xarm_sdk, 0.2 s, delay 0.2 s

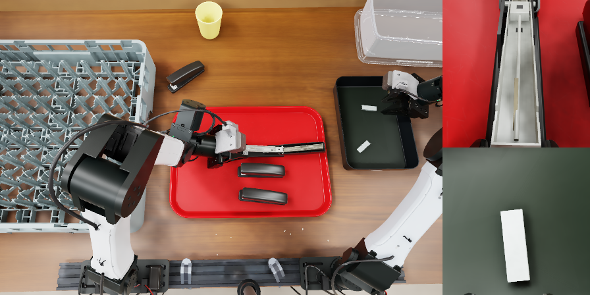R 414 -422 41, 9 48 -87, 97 -25 -3, 33. L 300 -31 16, -1 -89 -46, -100 1 1, 29. Camera 64 30 785, 31 0 -95, -2 -100 0
right.set_servo_cartesian([413.9, -422.4, 40.6, -178.0, -29.0, 74.5])
right.set_gripper_position(296)
left.set_servo_cartesian([300.3, -30.7, 16.0, 178.6, -62.5, -89.2])
left.set_gripper_position(261)

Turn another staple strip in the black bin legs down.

right.set_servo_cartesian([419.9, -414.6, 38.8, -178.6, -28.8, 77.2])
right.set_gripper_position(287)
left.set_servo_cartesian([301.5, -28.3, 13.3, 179.6, -61.6, -89.6])
left.set_gripper_position(0)
